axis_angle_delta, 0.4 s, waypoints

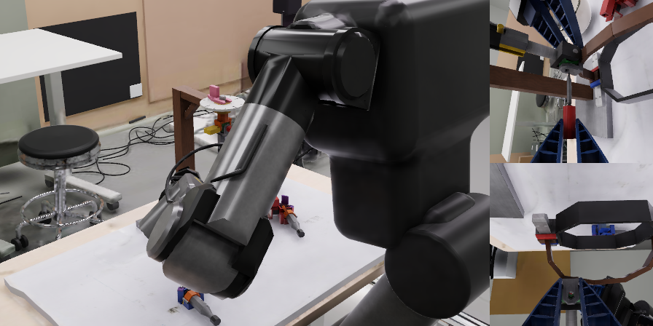R 389 -23 157, 0 81 -59, -100 0 0, 17. L 384 79 162, 61 -71 -35, -51 -1 -86, 11. Camera -554 884 768, 65 -65 -40, -71 -70 0

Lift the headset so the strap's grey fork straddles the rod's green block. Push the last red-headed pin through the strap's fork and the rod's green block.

right position: 0.0 0.0 0.0; rotation: -0.57 -0.07 -0.82 0.1; gripper: 0.0
left position: 0.2 -0.6 0.1; rotation: -0.42 -0.25 0.87 0.3; gripper: 0.0
